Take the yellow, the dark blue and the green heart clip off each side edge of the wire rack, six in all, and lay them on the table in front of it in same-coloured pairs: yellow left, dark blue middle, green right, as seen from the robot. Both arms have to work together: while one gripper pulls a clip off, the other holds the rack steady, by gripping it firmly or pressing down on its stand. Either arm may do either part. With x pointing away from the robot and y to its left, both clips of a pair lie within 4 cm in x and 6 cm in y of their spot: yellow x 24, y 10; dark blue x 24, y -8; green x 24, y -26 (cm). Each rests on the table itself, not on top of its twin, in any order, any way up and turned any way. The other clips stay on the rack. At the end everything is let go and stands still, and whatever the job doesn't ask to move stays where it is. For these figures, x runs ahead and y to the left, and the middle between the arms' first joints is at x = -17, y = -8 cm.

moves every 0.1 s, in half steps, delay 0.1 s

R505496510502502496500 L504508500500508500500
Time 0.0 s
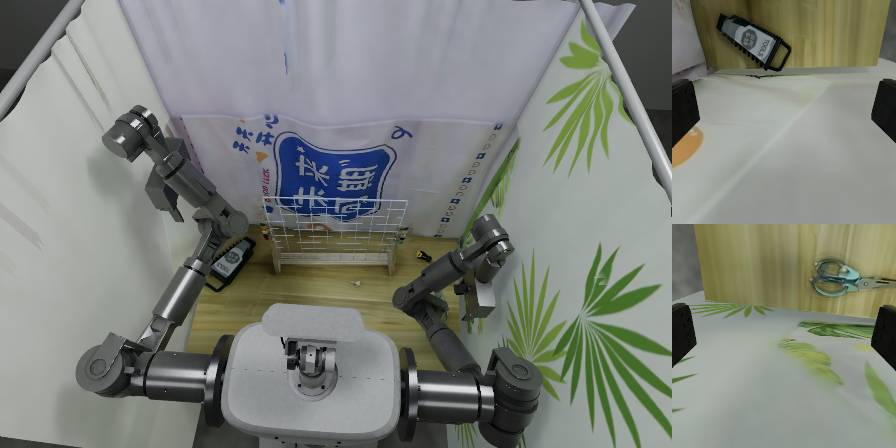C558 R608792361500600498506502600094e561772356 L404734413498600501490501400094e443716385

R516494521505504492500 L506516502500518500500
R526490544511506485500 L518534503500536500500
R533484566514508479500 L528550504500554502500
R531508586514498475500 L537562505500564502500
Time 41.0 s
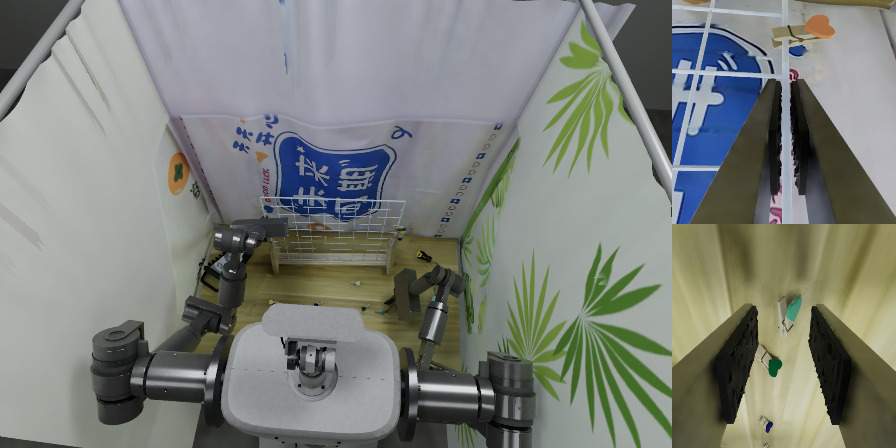C558 R564860391464593502497501400026e574805318 L452789438498572570400501495004e425796350

R547298591508526497500e464424629
R533314560504524504500e467422613
R517376531500516504500e478442574
R503450514500506502500e490476529
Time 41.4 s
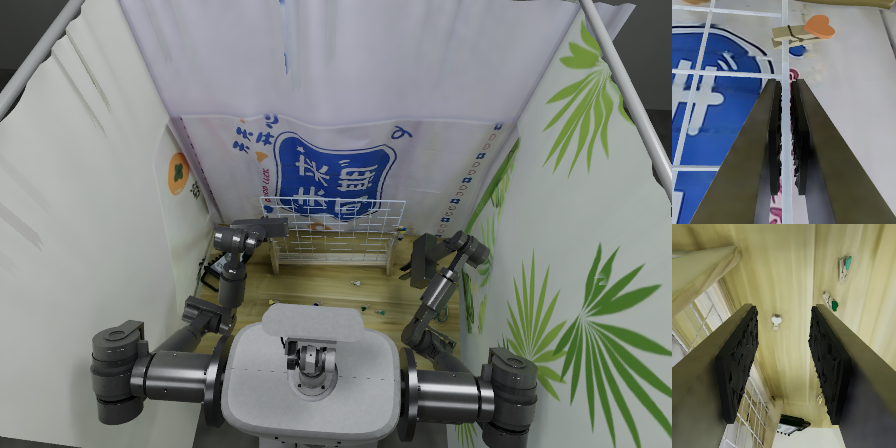C558 R571824405465593511481504402026e569793338 L452789438498572570400501495004e425796350

R500490502
hold
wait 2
R503498510
R506494520
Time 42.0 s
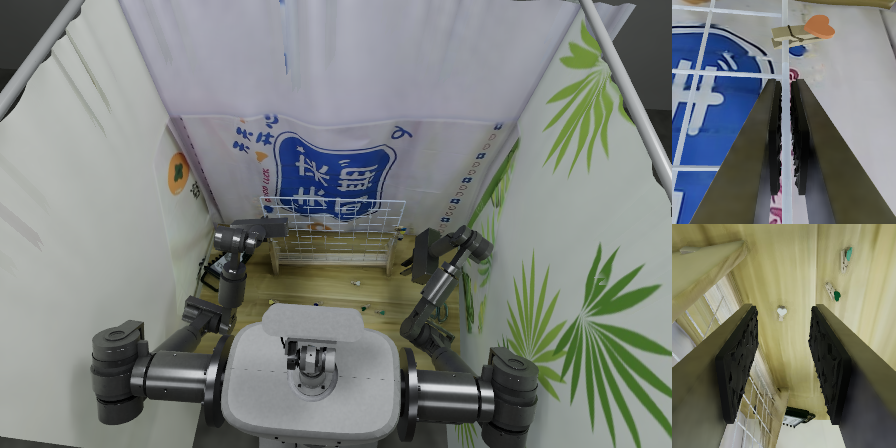C558 R571823405464593511481504402026e569790342 L452789438498572570400501495004e425796350

R511486541
R517482559502502500500e539478539
R520480575e546472546
R525480582
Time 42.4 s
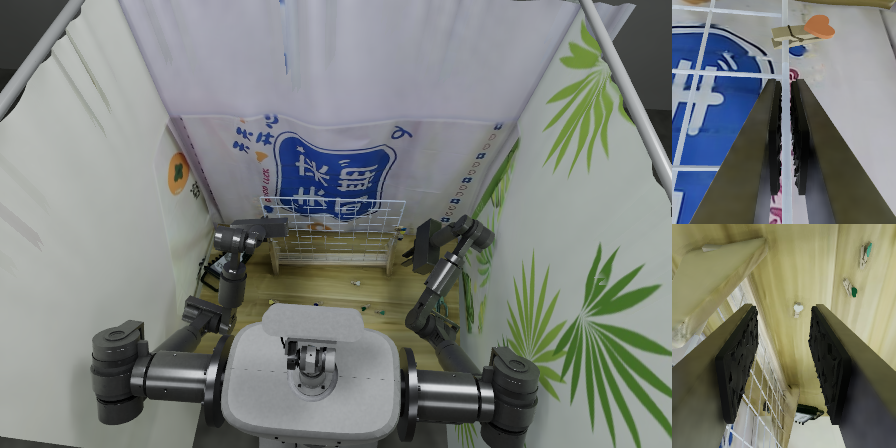C558 R574820417464593511480504402026e574786349 L452789438498572570400501495004e425796350

R518486577
R511494567
R496498544500500506500
R482498526503500508500
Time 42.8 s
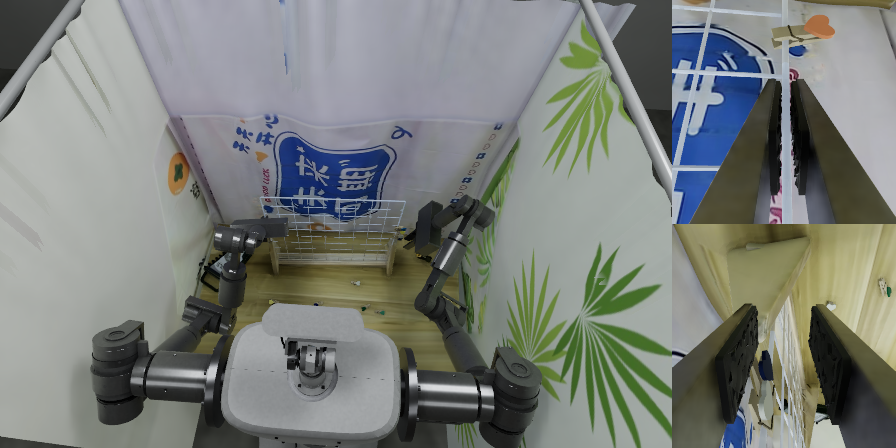C558 R575818431463592512480505402026e579779357 L452789438498572570400501495004e425796350

R479500514502500506500
R478500506500500506500e506504498
R488500503e510506497
hold
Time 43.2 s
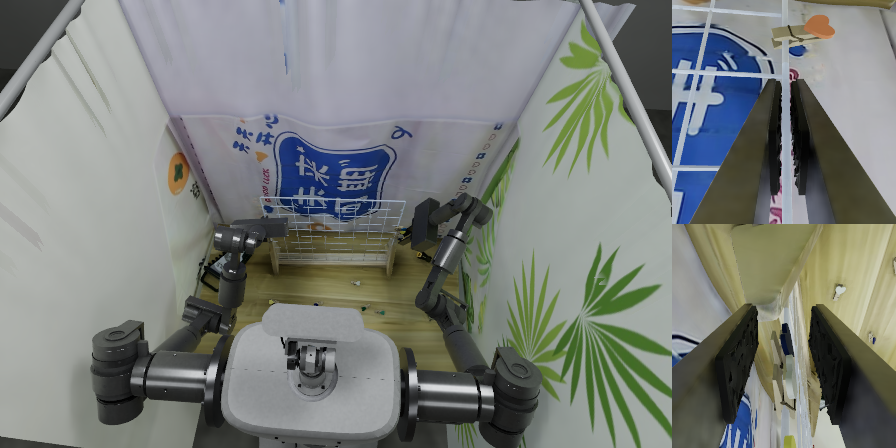C558 R571818433459590513480505402026e579778357 L452789438498572570400501495004e425796350

hold
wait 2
R504502500
R506502500
R504502500
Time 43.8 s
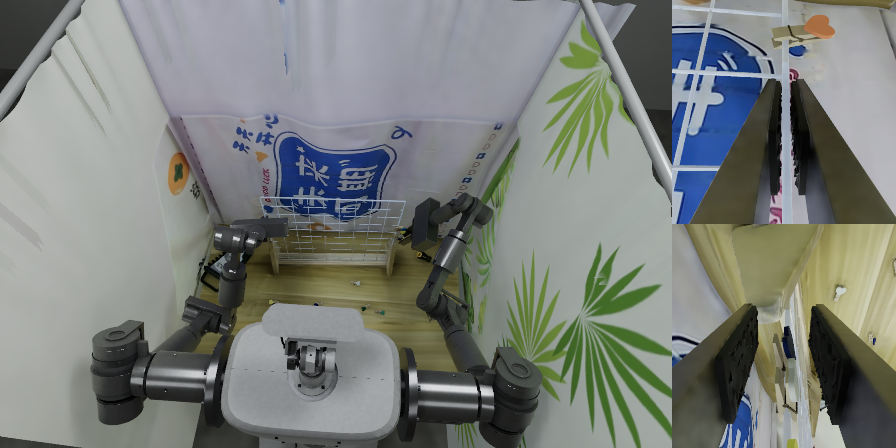C558 R572818433459590513480505402026e580778357 L452789438498572570400501495004e425796350

hold
hold
hold
R500500500500498500474
R500500500500498500474
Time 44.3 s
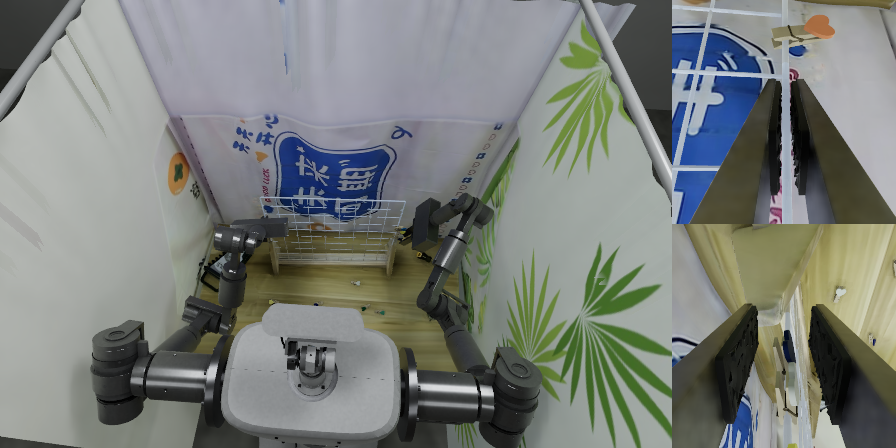C558 R572818433459590512480504402007e580778357 L452789438498572570400501495004e425796350

R500500500500500500494
hold
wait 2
R506500500
R512500499500500496496
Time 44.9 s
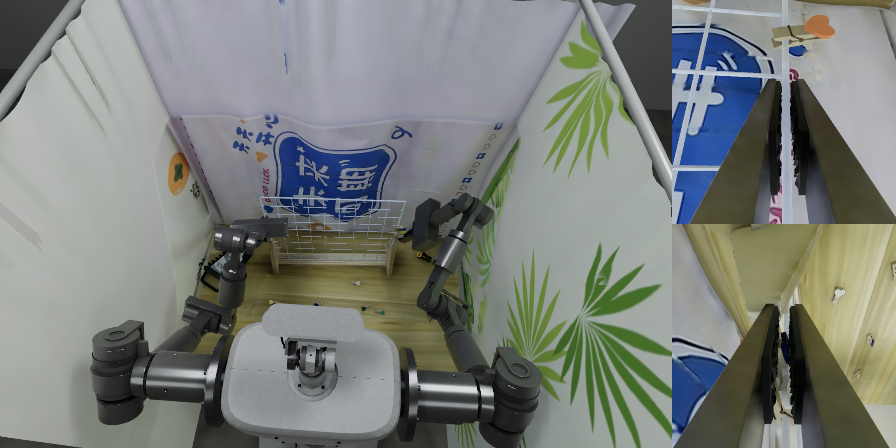C558 R573818433459590512480504402005e581778357 L452789438498572570400501495004e425796350

R518500497500500494496
R522500496499500492496
R520500496498500494496
R514500497498500496496
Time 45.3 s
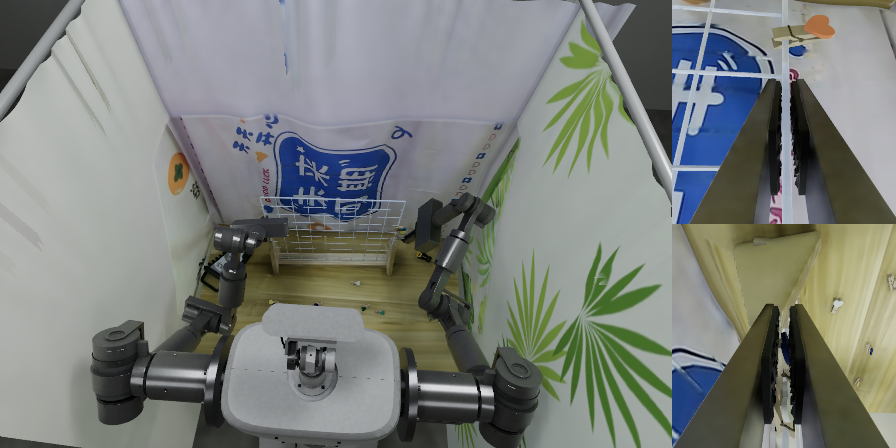C558 R576819432463592512480504402005e582778358 L452789438498572570400501495004e425796350

R508500499
hold
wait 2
R499500488
R496500476
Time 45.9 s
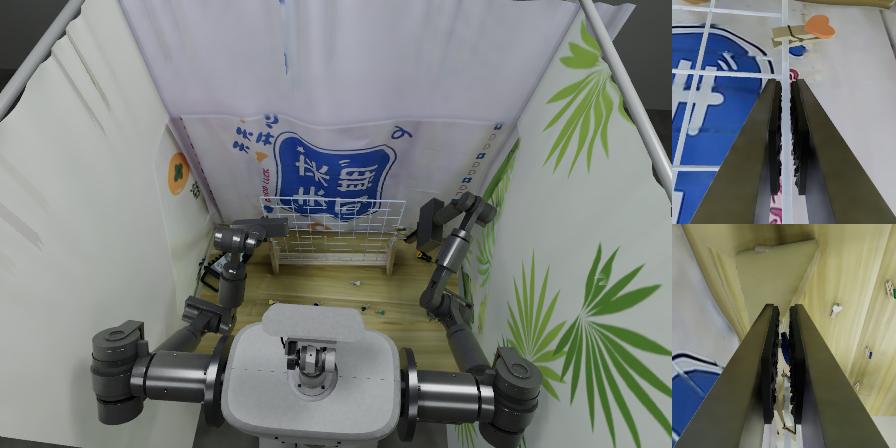C558 R578818432464593512480504402005e582779356 L452789438497572570400501495004e425796350

R488504449
R482506425
R463520411
R446532406
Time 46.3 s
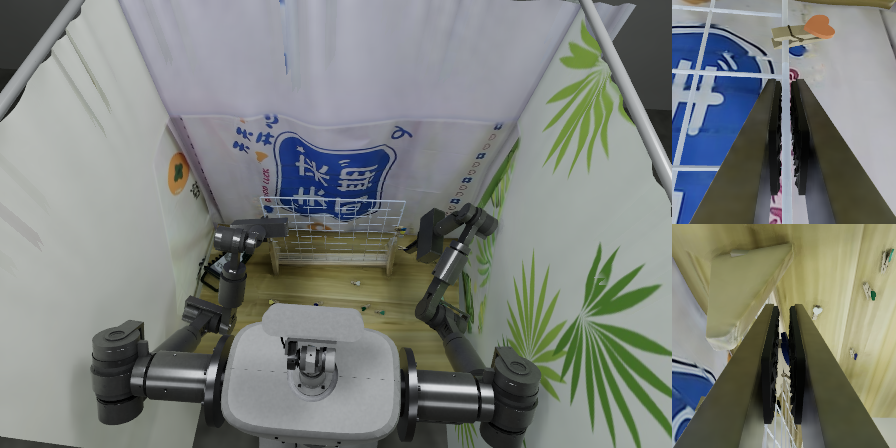C558 R574820417465593512480505402005e577787348 L452789438497572570400501495004e425796350

R424550424498498504496e457554419
R409564447499498508496e460546423
R404570457501498508496
R401570464499498508496
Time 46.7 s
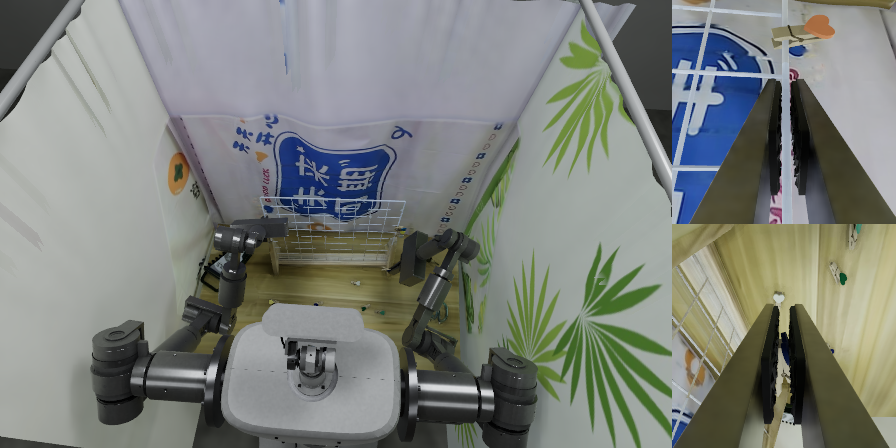C558 R556832404461591511481504402005e567797332 L452789438497572570400501495004e425796350

R401570464499498508496
R401570466499498508496e478526431
R401570466499498508496e493528436
R405570465500496506496
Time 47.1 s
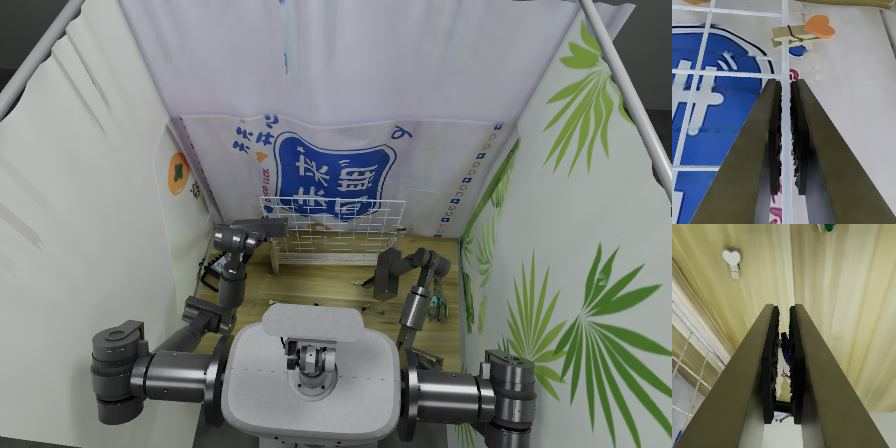C558 R535847398455589511482502402005e558801318 L452789438497572570400501495004e425796350

R411570467498498506496
R415568469498498506496
R442564473e519520464
R462558481500500504496e538524475
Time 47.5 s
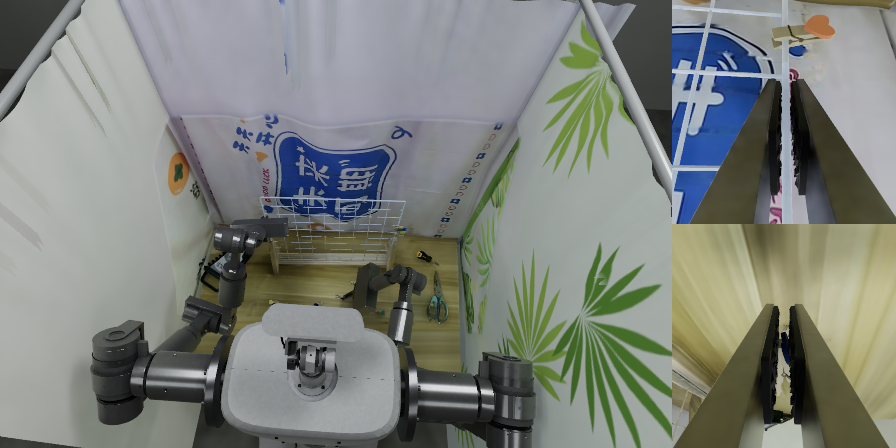C558 R519860392452587509483501401005e555803308 L452789438497572570400501495004e425796350

R485560485
R491558487
R495546490e528512496
R500532494e534514501
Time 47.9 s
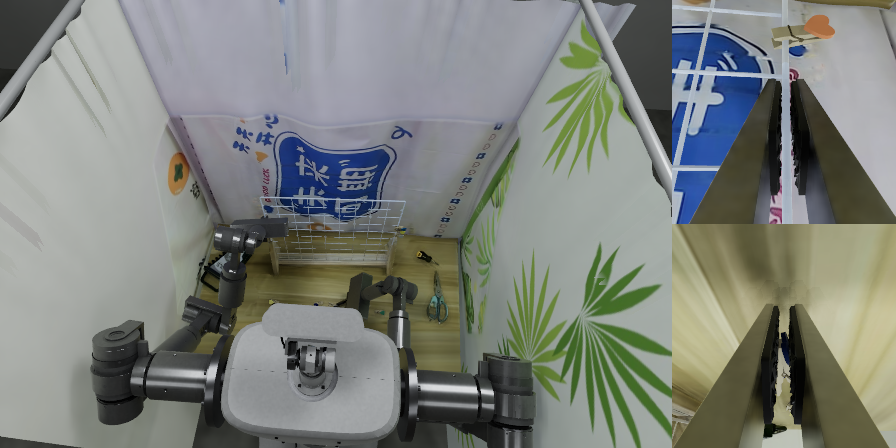C558 R514873389450586510483501401005e560807304 L452789438497572570400501495004e425796350

R504516498500498500523
R500504500500500500523
R500500500500500500508
hold
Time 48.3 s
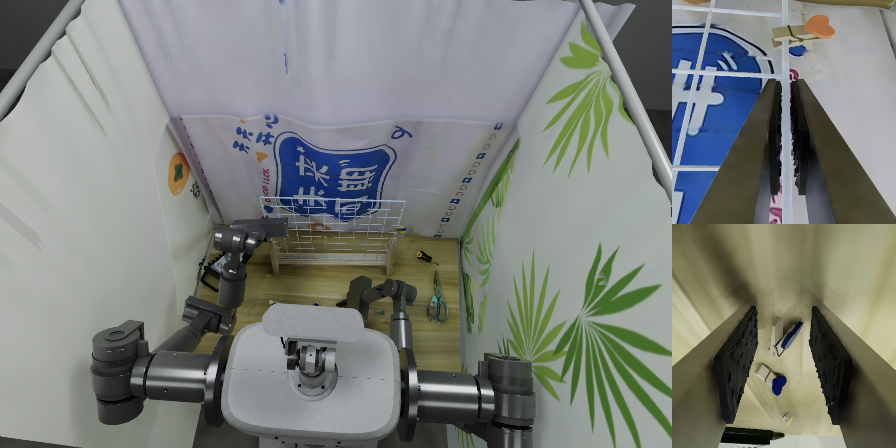C558 R514875389450586509483501401027e563808304 L452789438497572570400501495004e425796350

hold
hold
R500488500
R500476500
R500470500
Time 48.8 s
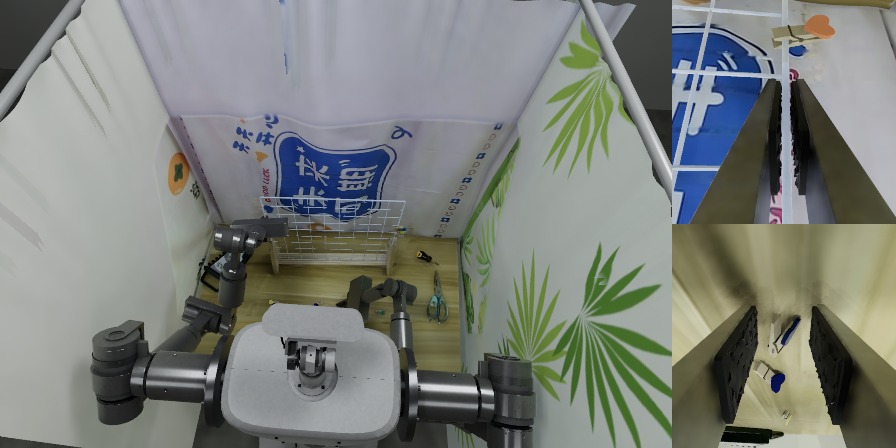C558 R515874388450586509483501401027e563808304 L452789438497572570400501495004e425796350

R500470500e521506508
R498484500e523506508
hold
hold
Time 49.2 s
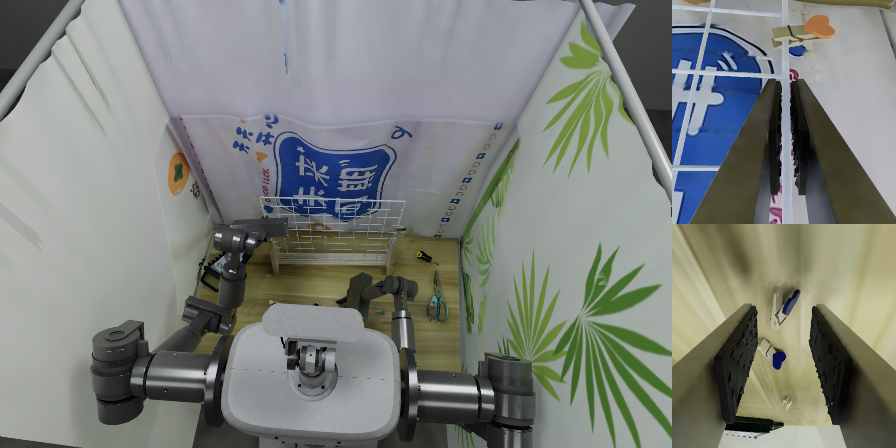C558 R514869388450586509483501401027e565808305 L452789438497572570400501495004e425796350

hold
R513492511502500498500e499498510
R543466539505498492500e496490530
R584432568509496485500e495480559
R619402585511496481500e492468579
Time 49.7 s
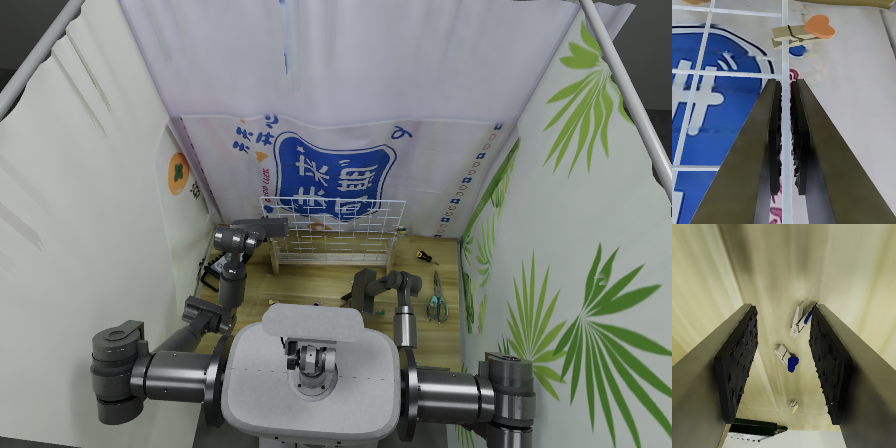C558 R522864394455589511485504401027e565807310 L452789438497572570400501495004e425796350

R639378583510498479500e489458593
R646364567507502481500e490448599
R639360537499506488500e490440599
R621366510496510494500e491434593
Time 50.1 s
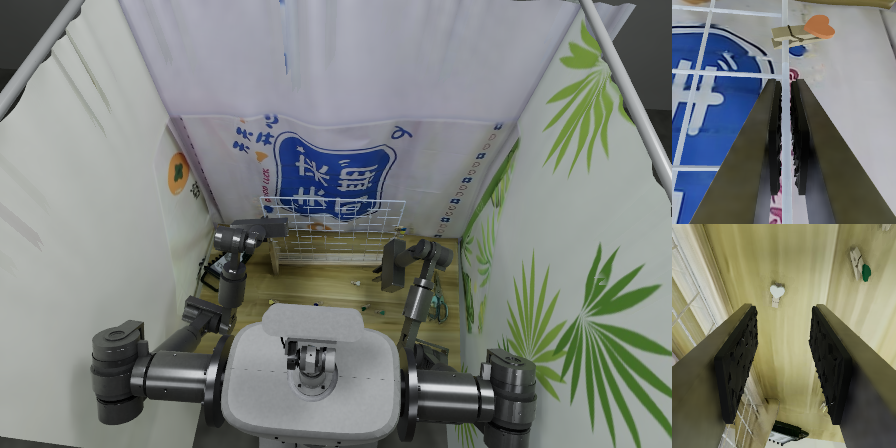C558 R556834409469594515487511401027e563796331 L452789438497572570400501495004e425796350

R594380491492510501500e492436581
R562398477491508507500e493442567
R538422477495508508500e496454548
R517456485496506506500e496472526
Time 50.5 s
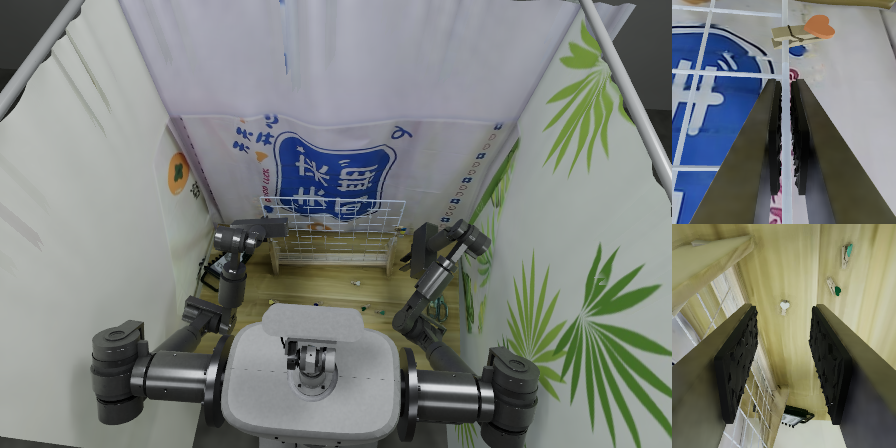C558 R571812405467594512481506402027e562785345 L452789438497572570400501495004e425796350

R504484496e499488510
hold
hold
hold
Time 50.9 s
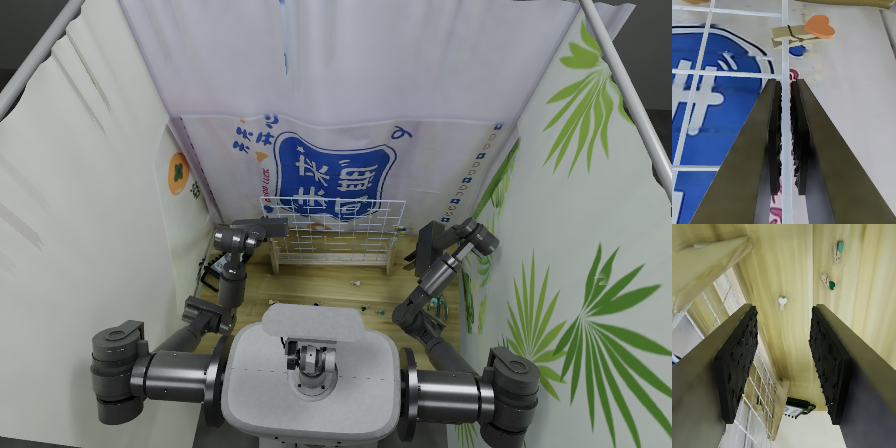C558 R572810404466593511479504402027e562781348 L452789438497572570400501495004e425796350

hold
R505496512
R508492525
R517482557
R524474580e554466552
R525476590e560464551
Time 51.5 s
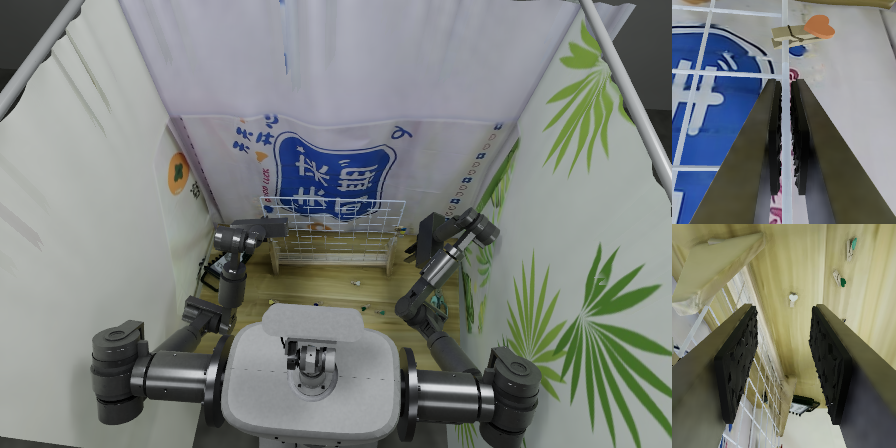C558 R574807415465593511479503402027e566777354 L452789438497572570400501495004e425796350

R525486590
R506494570502500504500
R490496547503500508500
R480500526503498508500e514498505
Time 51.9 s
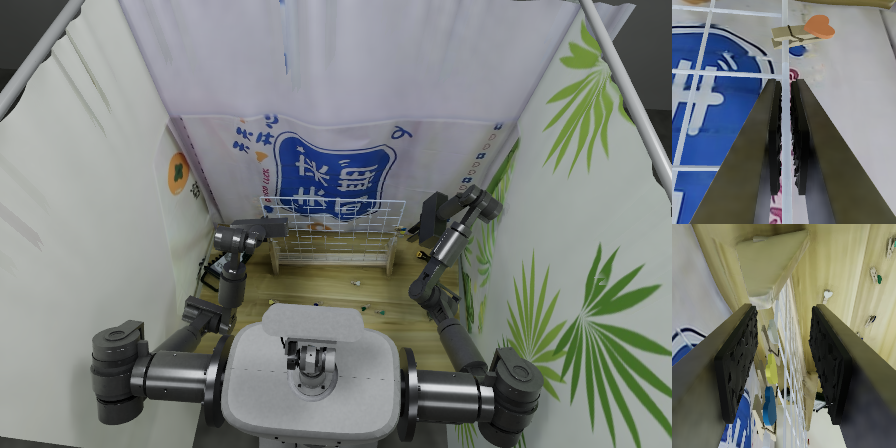C558 R575806430463592511480504402027e574770362 L452789438497572570400501495004e425796350

R475500510502498506500e512508497
R488500503
hold
hold
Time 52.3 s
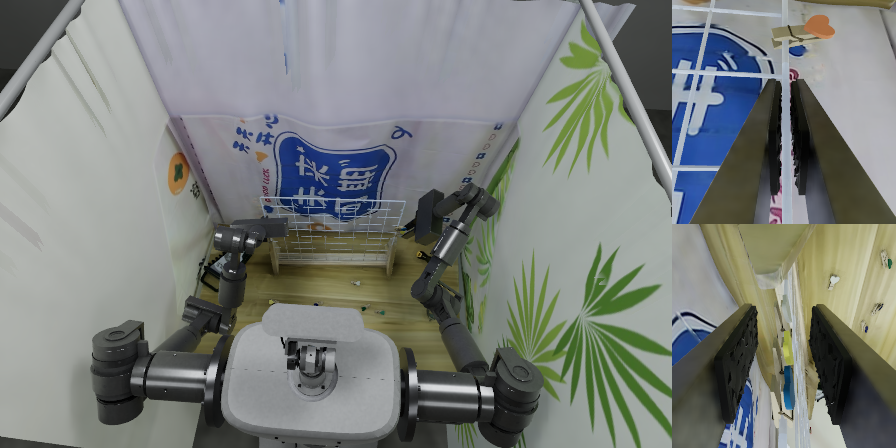C558 R573805432460591513480505402027e575770362 L452789438497572570400501495004e425796350

hold
hold
R500500500500502500474
R500500500500502500474
R500500500500500500494
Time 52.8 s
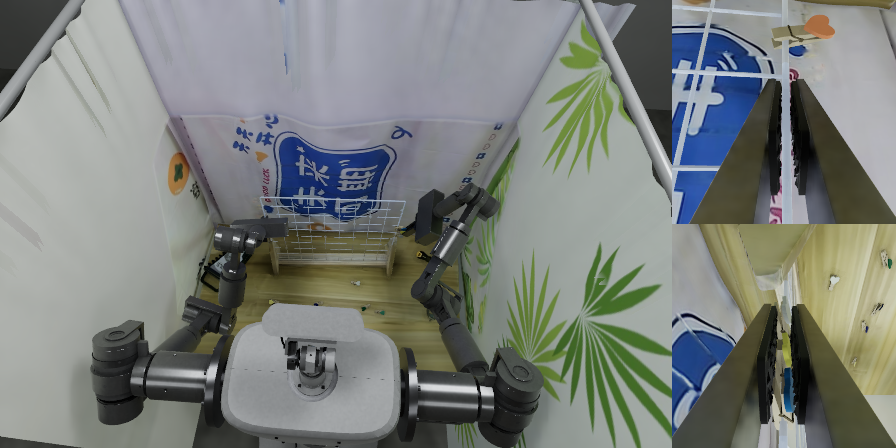C558 R573805432460591513480505402004e575770362 L452789438497572570400501495004e425796350

hold
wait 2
R506500498
R512500497498500496497
R518500499498500494497
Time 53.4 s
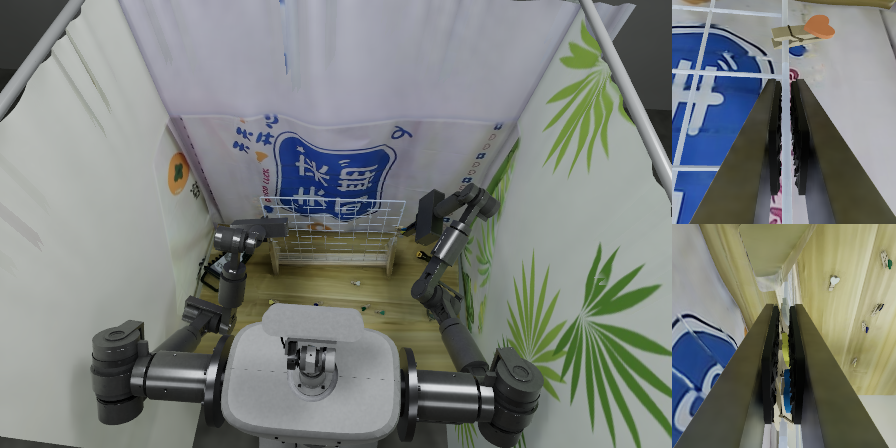C558 R573805432461591512480505402004e576771362 L452789438497572570400501495004e425796350

R520500496498500494497
R518498497e524508500
R516498499500502496497e526508500
R510500499
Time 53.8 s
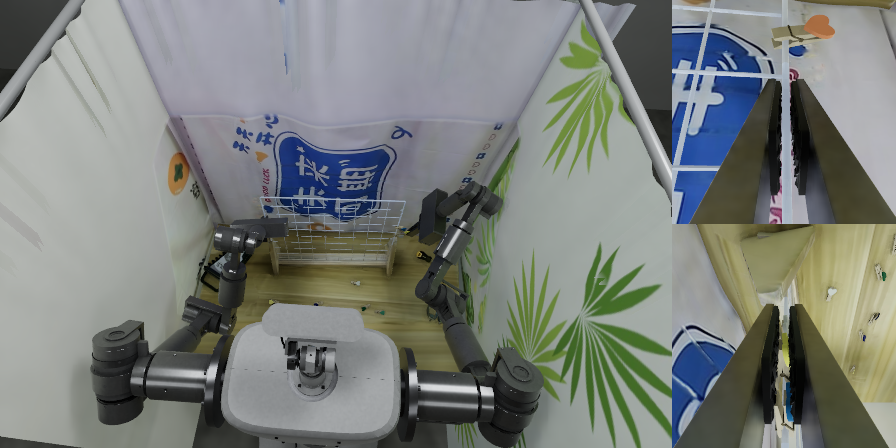C558 R578805432465593512479504402004e579771362 L452789438497572570400501495004e425796350

hold
hold
hold
R497500488
R496500474
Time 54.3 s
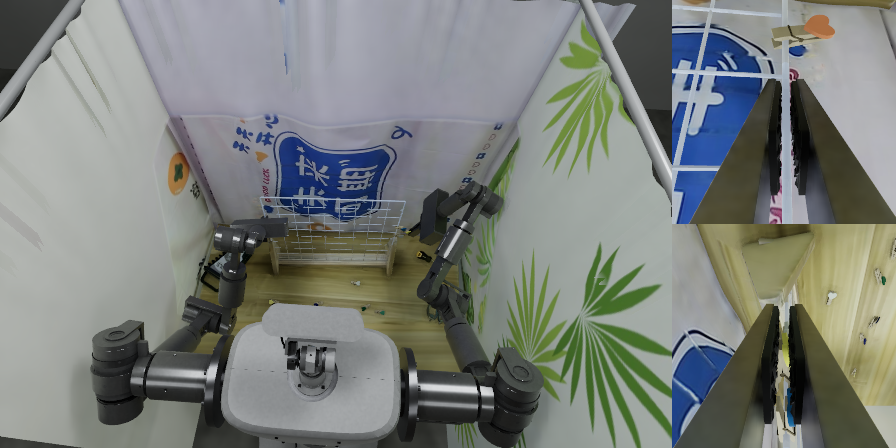C558 R578805430465593512479504402004e579773361 L452789438497572570400501495004e425796350

R488504447
R482506425 Le485498511
R459518415500498502497 Le481498514
R441528414500500504497e463560435
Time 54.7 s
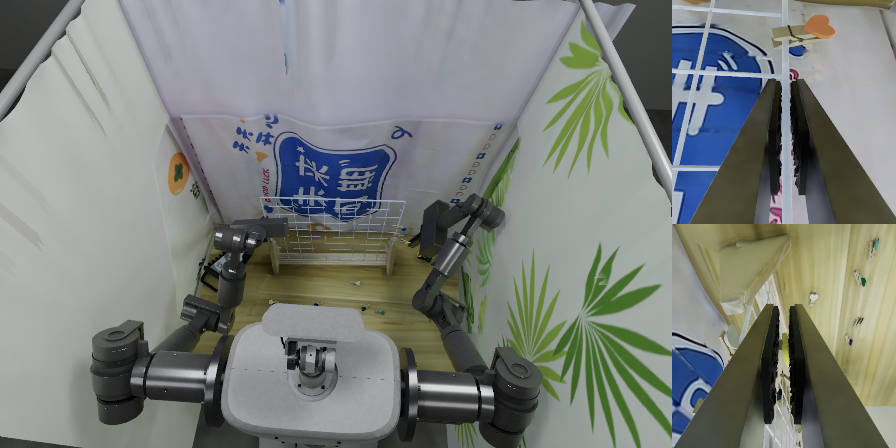C558 R574806416465593512479505402004e574780353 L452789438498572570400501495004e423796351

R415544437500504506497e450554428
R398556460501504508497
R389558473501504510497
R388560479501506510497 Le483498511
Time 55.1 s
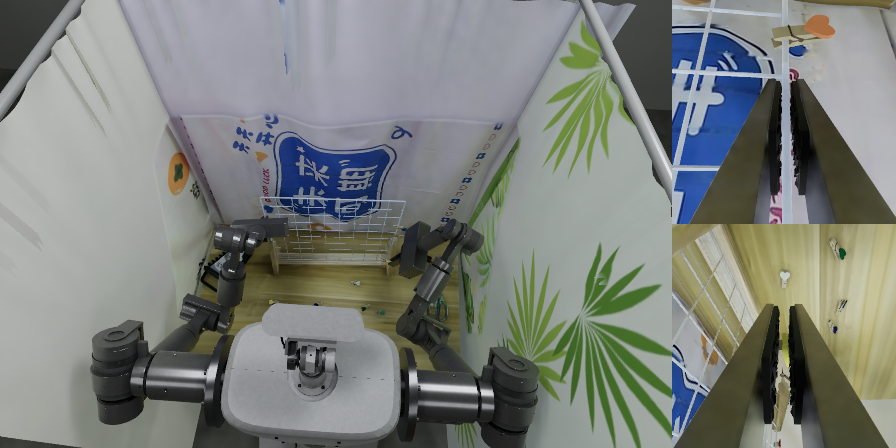C558 R554817406460591514475504403004e562790338 L452789438498572570400501495004e423796352

R386560481501506508497e456532425 Le483498513
R388558481501506508497e470532426
R390560479503504510497
R392560481501506510497
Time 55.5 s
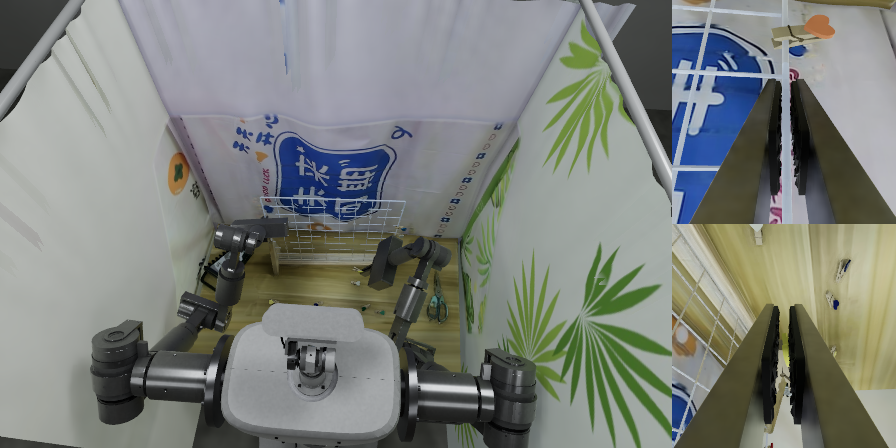C558 R530830403455588518470504405004e552795323 L452789438498572570400501495004e421796353

R386558481501506510497e471514434 L500500500500500500523
R388558481503506508497e489520439 L500500500500500500523
R390558479503504508497 L501500486500498498509
R390560481501504510497 L502500474e492504499
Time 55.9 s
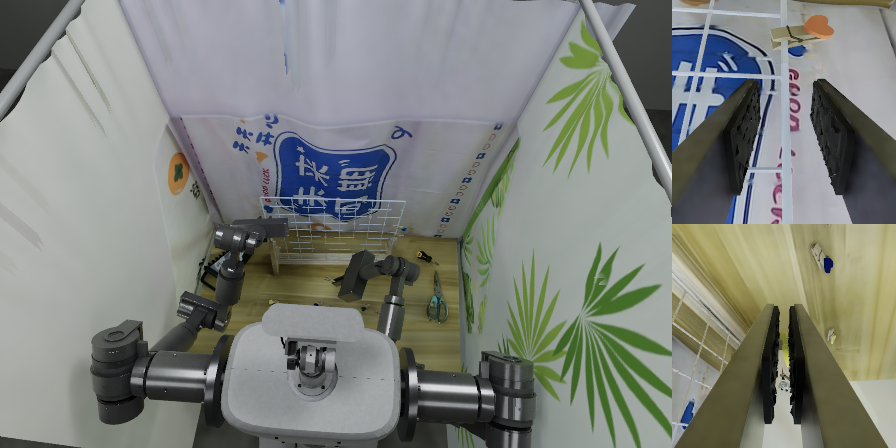C558 R506842399451584521465503406004e546798309 L452789437498572570400501496026e421796352

R388558481501506510497e503514462 L504504454e493512489
R390558481501506508497e506514469 L503508438
R398558482503504508497 L502512450
R404558484503506508497 L501514466
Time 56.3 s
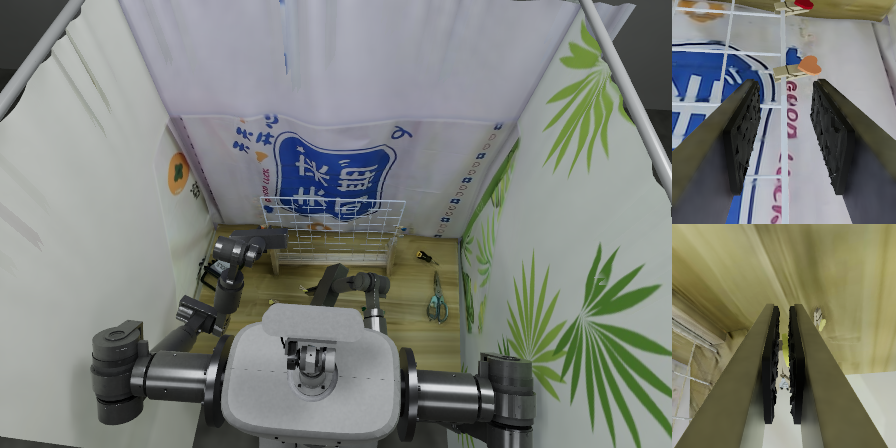C558 R482855396446580524461501408004e545800302 L452791426497572570400501495026e420799349

R430558483500504506497e514510495 L501508484
R455556488e522514504 L500502496
R477558492
R487558491500502502497
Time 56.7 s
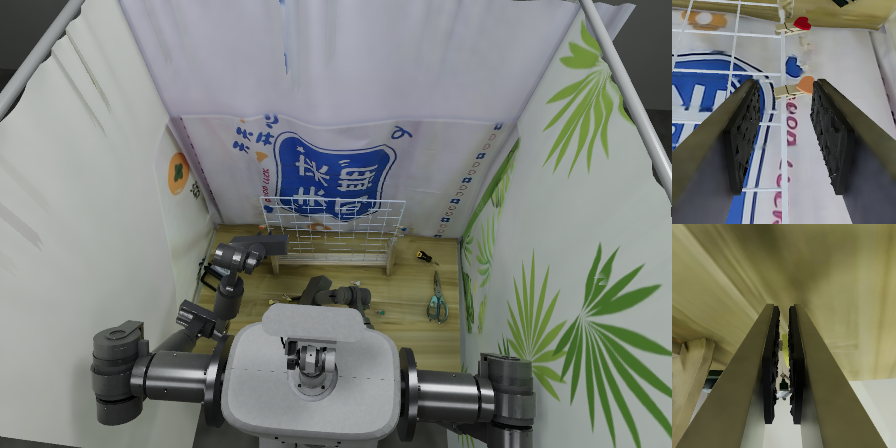C558 R469867392443578525459500409004e547802300 L452792424497572569400501495026e420800347

R495546492
R500532496e535516513 Le489498511
R500516500500500500523e533514515 Le489498511
R504504502502498498523
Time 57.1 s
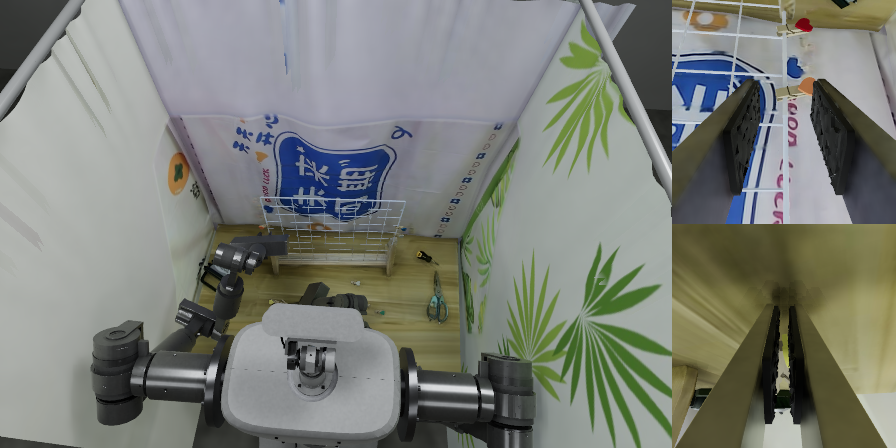C558 R469875391443578525458499409018e550804301 L452792424497572569400501495026e419800348

R500500500502500498508
hold
hold
hold
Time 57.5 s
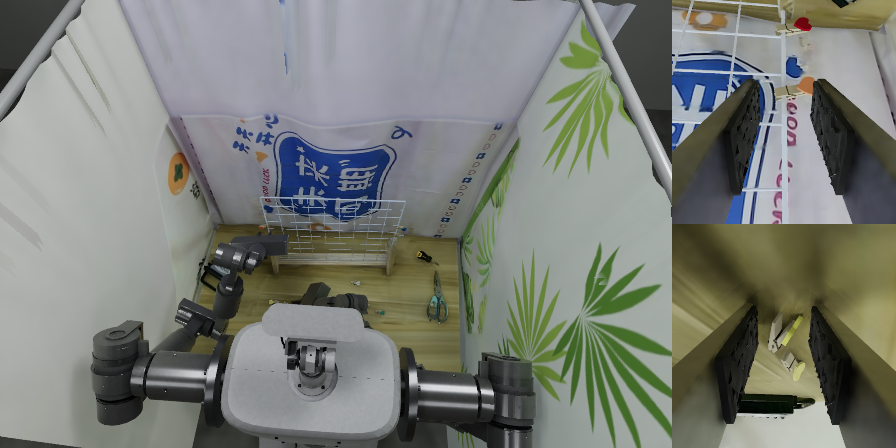C558 R470875392444579526458500409026e551804302 L452792424497572569400501495026e419800348

hold
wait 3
R500486500
R500472502
R504442504e517506511
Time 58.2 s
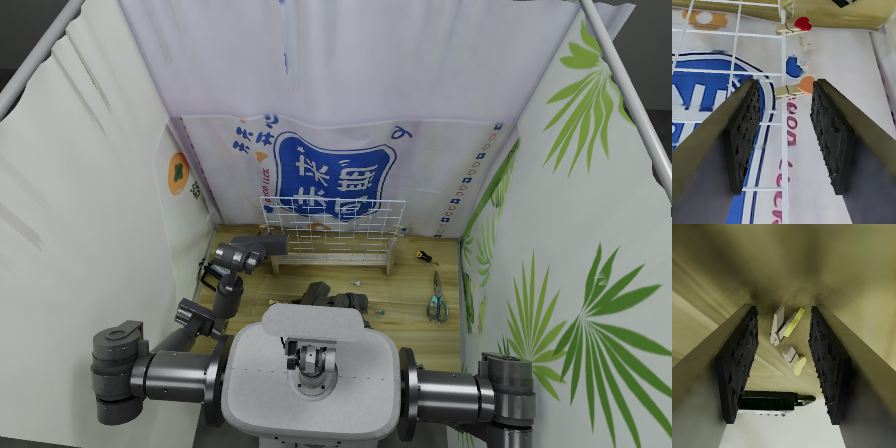C558 R470872392444579526458501409026e552804302 L452792424497572569400501495026e419800348

R509416507e524508518
R522396520
R534384529
R539382533
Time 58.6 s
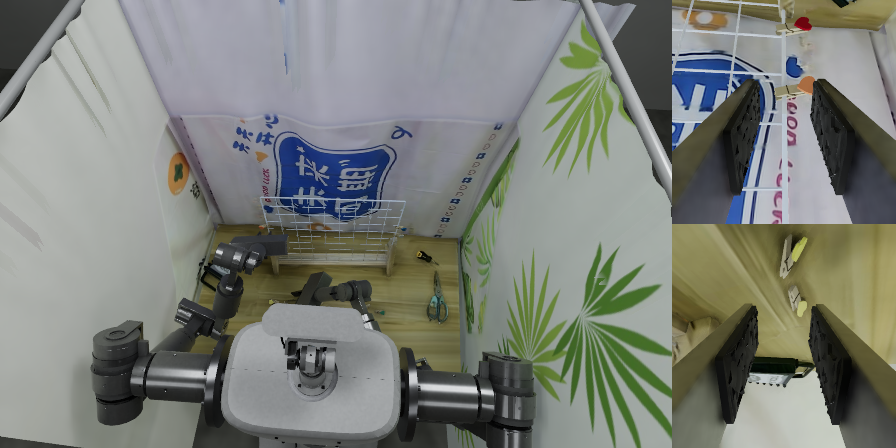C558 R473850395444578526459500409026e554804308 L452792424497572569400501495026e419800348

R539380535e528490570
R535394531e536488575
R532412530
R522440520
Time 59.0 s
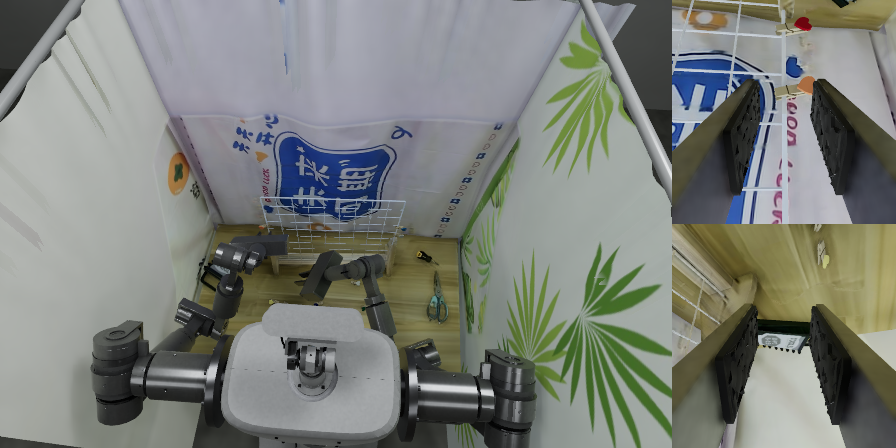C558 R481827401444579525459500409026e558802319 L452792424497572569400501495026e419800348

R511462511
R506484504e524498524
R502496502e524502518
R502500504
